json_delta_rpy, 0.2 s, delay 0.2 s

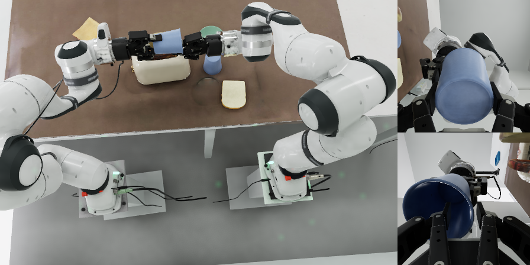R 380 29 271, -8 99 11, -1 11 -99, 40. L 385 71 298, 7 -100 0, -1 -1 100, 68. Camera -178 -26 1145, 27 -1 -96, -7 -100 -1

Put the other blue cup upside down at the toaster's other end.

{"left": {"position": {"x": -0.3, "y": -0.2, "z": -0.2}, "grip": 0.32}}
